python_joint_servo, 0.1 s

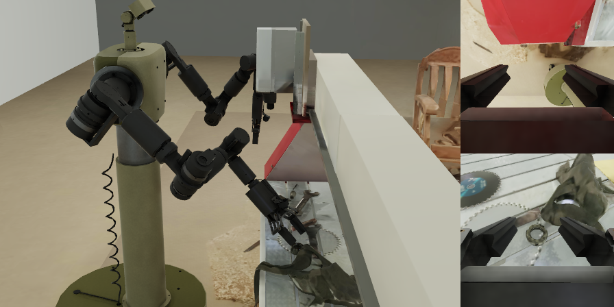R joints -39 74 22 -92 5 96 84, 569 -304 54, 68 -31 -67, -42 -91 0, 64. L joints -125 -79 111 -112 -35 138 -40, 399 410 114, -4 -2 -100, 2 -100 2, 78. Camera 513 -1777 855, -10 93 -34, 99 10 0
right.servo_j([-0.676, 1.286, 0.375, -1.613, 0.081, 1.677, 1.469])
right.gripper.move(0.064)
left.servo_j([-2.175, -1.383, 1.945, -1.947, -0.606, 2.414, -0.701])
left.gripper.move(0.078)

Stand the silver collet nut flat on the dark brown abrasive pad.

right.servo_j([-0.690, 1.331, 0.383, -1.536, 0.048, 1.676, 1.496])
right.gripper.move(0.056)
left.servo_j([-2.171, -1.381, 1.943, -1.950, -0.606, 2.415, -0.701])
